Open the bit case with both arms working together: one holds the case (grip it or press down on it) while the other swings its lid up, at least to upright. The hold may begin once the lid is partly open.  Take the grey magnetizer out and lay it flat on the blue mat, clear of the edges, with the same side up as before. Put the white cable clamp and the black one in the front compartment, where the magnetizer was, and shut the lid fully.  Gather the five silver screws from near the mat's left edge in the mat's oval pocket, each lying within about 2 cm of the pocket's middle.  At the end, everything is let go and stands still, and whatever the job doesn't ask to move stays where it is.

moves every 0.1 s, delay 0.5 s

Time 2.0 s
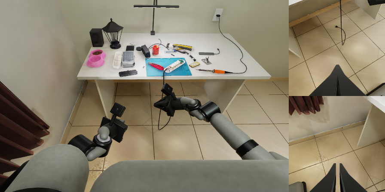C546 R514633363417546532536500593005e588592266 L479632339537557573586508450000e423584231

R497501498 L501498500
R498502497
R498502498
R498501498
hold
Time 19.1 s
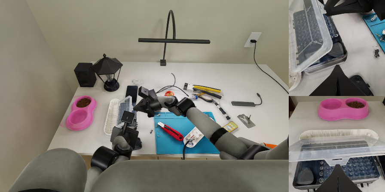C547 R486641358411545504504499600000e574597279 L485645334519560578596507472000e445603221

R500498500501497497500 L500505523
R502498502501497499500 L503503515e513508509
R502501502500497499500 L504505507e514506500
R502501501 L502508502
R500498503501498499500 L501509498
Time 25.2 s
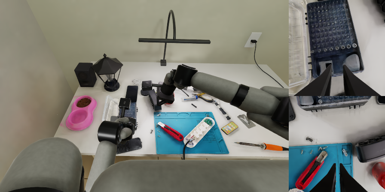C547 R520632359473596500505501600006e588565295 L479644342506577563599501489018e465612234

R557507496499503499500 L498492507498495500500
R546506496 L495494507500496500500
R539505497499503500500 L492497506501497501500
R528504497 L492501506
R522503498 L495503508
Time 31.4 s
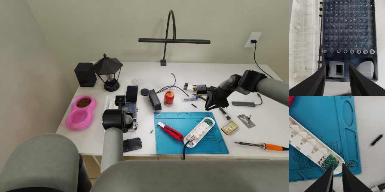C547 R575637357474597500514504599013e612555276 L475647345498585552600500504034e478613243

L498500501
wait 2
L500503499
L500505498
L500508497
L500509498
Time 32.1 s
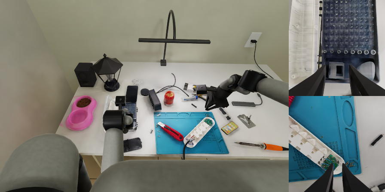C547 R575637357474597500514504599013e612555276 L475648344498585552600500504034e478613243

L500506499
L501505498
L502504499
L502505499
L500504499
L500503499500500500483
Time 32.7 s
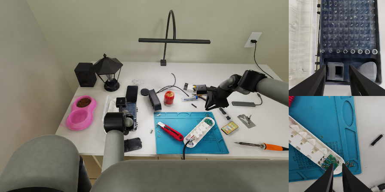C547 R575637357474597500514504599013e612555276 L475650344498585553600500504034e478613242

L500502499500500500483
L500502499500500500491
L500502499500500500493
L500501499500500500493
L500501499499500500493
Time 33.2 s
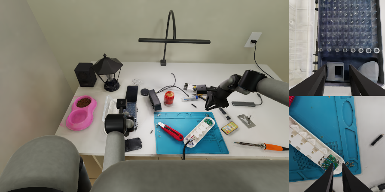C547 R575637357474597500514504599013e612555276 L476652344498585553600500503030e478613241

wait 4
L500498501
L499495503500501500490
L499493505500502500490
L501490507501503499490
L503483508
L504478507
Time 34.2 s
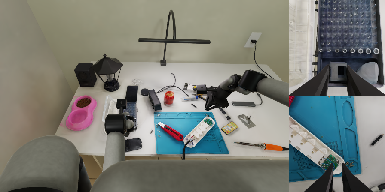C547 R575637357474597500514504599013e612555276 L476652344498585553600500503024e478613241

L506470508502502500490
L509466507503503500490
L525476508503512500490
L542488509502520499490
L551496509501524499490
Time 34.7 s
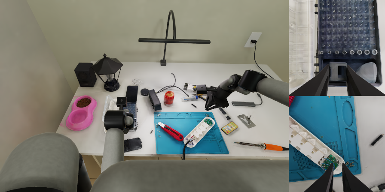C547 R575637357474597500514504599013e612555276 L475650345499586551600501501024e476613244

L549499510500523500490
L550498511501523500490
L550497512503523499490
L546499510502521499490
L542500508502519500490
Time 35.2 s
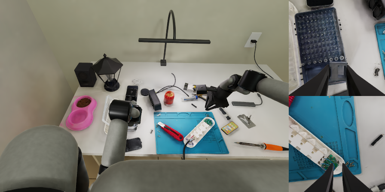C547 R575637357474597500514504599013e612555276 L488640348509585551598500482024e471612251

L540498508502518499490
L539498507501518499490e491483530
L533500506501516499490e493483529
L531500506502514499490
L527505502502512499490
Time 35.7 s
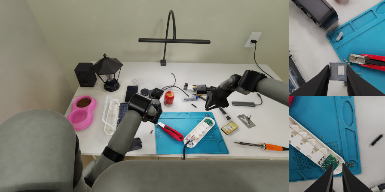C547 R575637357474597500514504599013e612555276 L513643351528586543584500446024e463607263

L527509499501512499490
L519515499501508498490
L511519501502503498490
L505519501
L505516499
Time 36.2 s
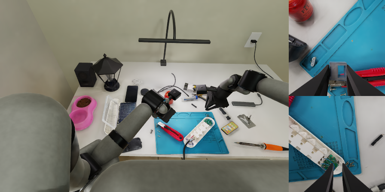C547 R575637357474597500514504599013e612555276 L529646353538586535567500425024e460600275

L505508501
L506504502
L505502502
L505502502
L504502500
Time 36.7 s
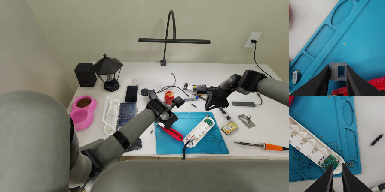C547 R575637357474597500514504599013e612555276 L534656353541586531560500420024e461599277

L503502499
L502502499
L502502499
L502502499
L502502499
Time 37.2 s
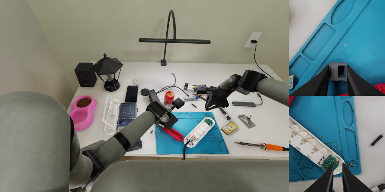C547 R575637357474597500513504599013e612555276 L535658353542585532560501420024e462599277

L502502499
L502502499
L502502499
L502502499
L502502499
L502502499
L502502499
L502502499499500499514
L502502499499500499510
L502501499500500499507
L503499499
L503499499
L503499499
L502488500
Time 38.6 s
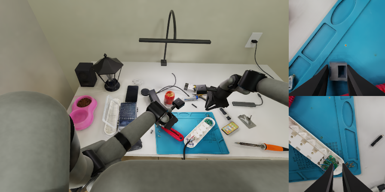C547 R575637357474597500514504599013e612555276 L535659353541585532560501420030e462599277

L501478502
L501474505500501501500
L499476508499501503500
L498482508499501504500
L500486507499502503500
L500490506499503504500
L496493506498502505500
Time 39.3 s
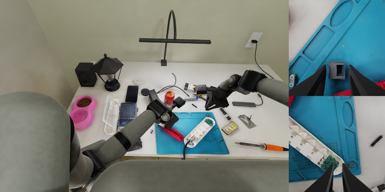C547 R575637357474597500514504599013e612555276 L535656353542585532560500420033e462599278

L495494506498502505495
L496492507498502505495
L496492507498502506495
L495492508498502506500
L495493508498502506500
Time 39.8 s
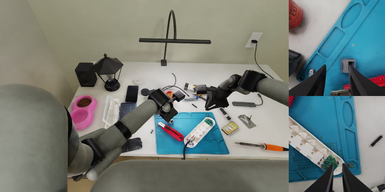C547 R575637357474597500514504599013e612555276 L532651357535589529559503419033e462594284

L494494508498502507500
L495494507498502507500
L495493507499502506500
L495494507499502505494
L494495506499501505494
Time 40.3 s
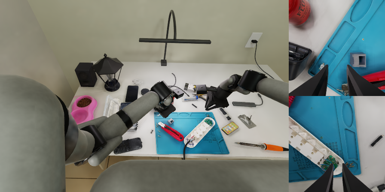C547 R575637357474597500514504599013e612555276 L528649360526594523557505418027e463589290

L495496505499501506500
L497496504499502505500e505482512
L499496504499502504500e505482512
L498495507500501504500
L500496506500502504500
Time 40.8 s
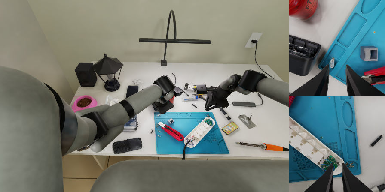C547 R575637357474597500514504599013e612555276 L523649363517597519554507416023e465582296

L502499502500502503500
L501505502
L499511502501501501500
L500512501
L504511499
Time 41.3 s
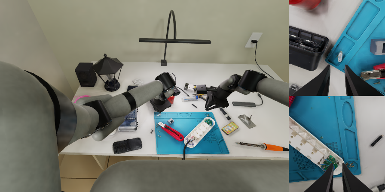C547 R575637357474597500514504599013e612555276 L520650364508599515553509415021e467576300

L504507501
L503505503e503496503
L502501503e502495503
L503497502
L505494504
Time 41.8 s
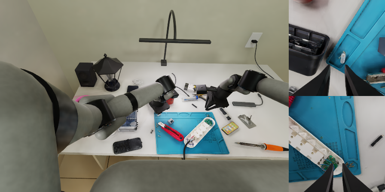C547 R575637357474597500514504599013e612555276 L518655364505599514552509415021e469575301

L504495503
L504495503
L504495503
L504496503
L503497502
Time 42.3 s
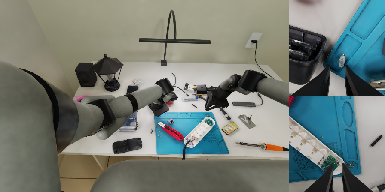C547 R575637357474597500514504599013e612555276 L517658364505599514552509415021e469575301

L503499500
L501499500
hold
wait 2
L503502497499503500500
L505504495499505500500
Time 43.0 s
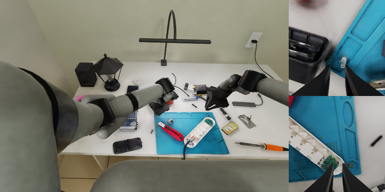C547 R575637357474597500514504599013e612555276 L518657365505599515551510415021e469575301

L503504496499503500500
L499505499
L498507500
L498508499
L499508499
L499509498
L498507499
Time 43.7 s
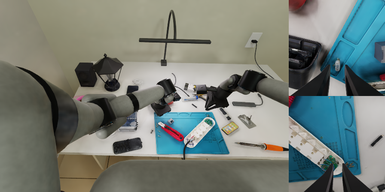C547 R575637357474597500514504599013e612555276 L520657364506599515547510412021e470574301

L498507499
L498507498
L498507498
L498507498
L498507498
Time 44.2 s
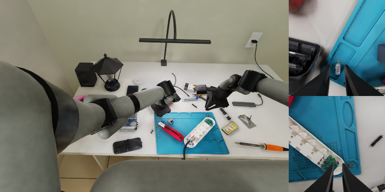C547 R575637357474597500513504599013e612555276 L520659364506599515547510412021e471575301

L498507498
L498507498
L498507498
L498507498
L498507498
L498507498
L498507498
L498507498
L498507498
L498505498
L498502498
L498502498500500500484
L497503498500500500484
L497503499500500500495
L495504499
L495504499
L496503499
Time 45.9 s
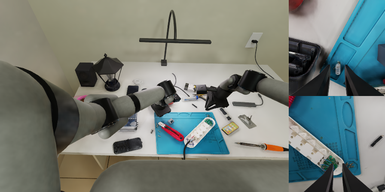C547 R575637357474597500514504599013e612555276 L521659364506599515547510412016e471574301

L496503499
L496503499
L497503499
L498502499
L498502499
L498502499
L499501499
L499501499
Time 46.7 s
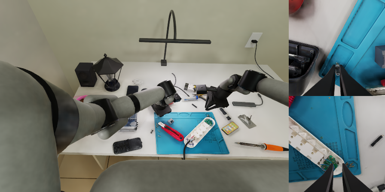C547 R575637357474597500514504599013e612555276 L521659364507599515546510412006e471575301

L498501499
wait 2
L498499500
L497496501
L497492501
L497489502
L499487502
L505483502
L509483502
L510485501
L508489501
L507491502500500499505
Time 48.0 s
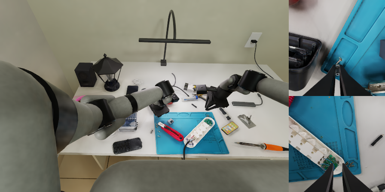C547 R575637357474597500514504599013e612555276 L518659364505599515547510412006e469575301

L506492502
L507492503
L507492503
L507491503
L504494502
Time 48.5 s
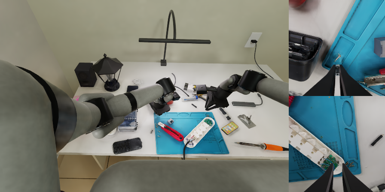C547 R575637357474597500514504599013e612555276 L519655363506599514547510412006e468574301

L505496501
L504497500
L503498500
L502499501
hold
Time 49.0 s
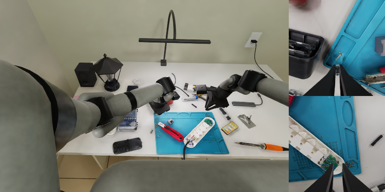C547 R575637357474597500514504599013e612555276 L519655363505599514547510413006e468573302

hold
hold
hold
hold
L498497501
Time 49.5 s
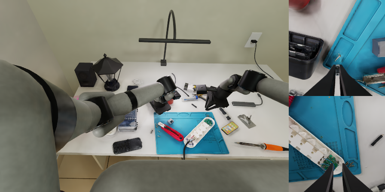C547 R575637357474597500514504599013e612555276 L520654363506599514547510412006e468573302

L497494502
L497490502
L496488502
L494488500
L493489499
L491493498
L490497497
L485500495
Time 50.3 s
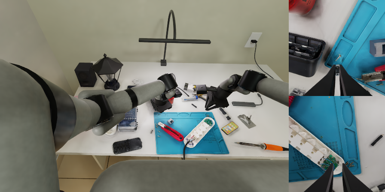C547 R575637357474597500514504599013e612555276 L521650364507599514547510412006e468572302

L481502495e484495498
L471505492499498501500e476496495
L464505491
L457504486501498502500
L453505482500497502500
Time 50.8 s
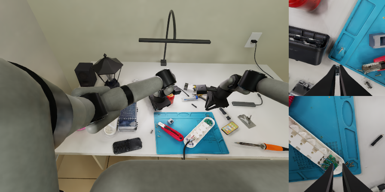C547 R575637357474597500514504599013e612555276 L518646364507599515547510412006e463570302

L447506479499497502500
L443503479499496502500
L444500479499496501500
L447498478e460480477
L458498479500498501500e467479480
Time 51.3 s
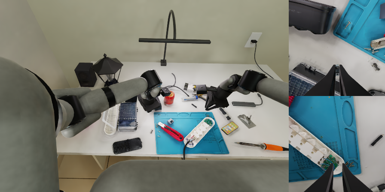C547 R575637357474597500514504599013e612555276 L504646359507599515549510413006e450569298

L464497481501498502500
L483505488
L496515492
L498519495
L498517498
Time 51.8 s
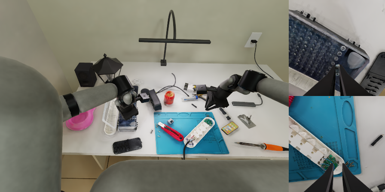C547 R575637357474597500514504599013e612555276 L479645348505599513553508416005e431565288

L500513500
L500511500
L500508499
L500507497
L500507496
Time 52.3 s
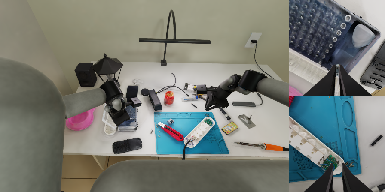C547 R575637357474597500514504599013e612555276 L472648344504599513554509416006e425562283

L500507495
L500506495
L499506495
L500506495
L500506495
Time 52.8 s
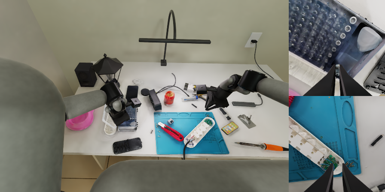C547 R575637357474597500514504599013e612555276 L472650346504599515554510416006e426563283

L499506495
L500506495
L500506495
L499506495
L499505495
L500502495
L501499494
L501499493
L501499492
L500502493
L498503497
L497504499
L499504500
L498502500
hold
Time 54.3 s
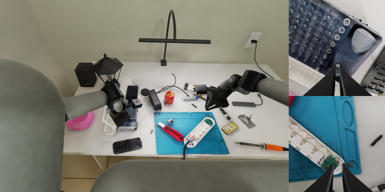C547 R575637357474597500514504599013e612555276 L474650344505599514554509416006e426563283

L499499502
L500499502
L500499502
L499499501
hold
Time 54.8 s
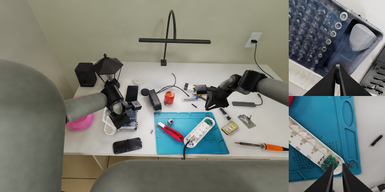C547 R575637357474597500514504599013e612555276 L473652343505599513554508416006e426564283

hold
L500499501500500500514
L500499501500500500508
hold
hold
hold
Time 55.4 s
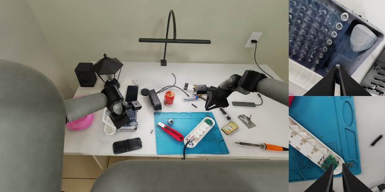C547 R575637357474597500514504599013e612555276 L473652343504599513554509416006e426564283

hold
L499497501
L498494502
L497490502
L498488500
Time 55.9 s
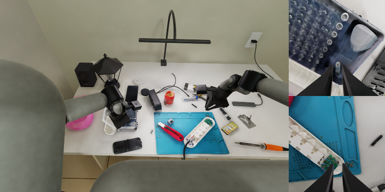C547 R575637357474597500514504599013e612555276 L473652343504599513554509416014e426564283

L502484500
L506480500499501501500
L514483501498506501500
L521488501497511501500
L528494500496515502500
L530495503496517503500
L534496505496520503500
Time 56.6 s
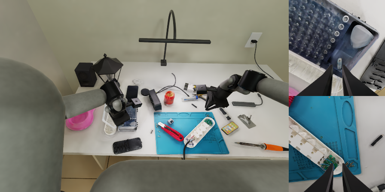C547 R575637357474597500514504599013e612555276 L473647344504599514553509416014e426561284

L537497505496522502500
L533501502497522502500
L529504499498522502500
L526507495498522501508
L525506494499522500508
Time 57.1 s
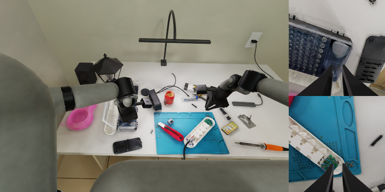C547 R575637357474597500514504599013e612555276 L484643343502600505531504405014e432555291

L525504494500522500512
L525504494500522500508
L522506494500520500509
L518507494500518500506
L511510496500510500500
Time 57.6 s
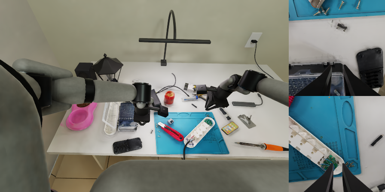C547 R575637357474597500514504599013e612555276 L499646341500600500491500400019e442549299

L507511499
L503512501
L502512500
L501509501
L501508501
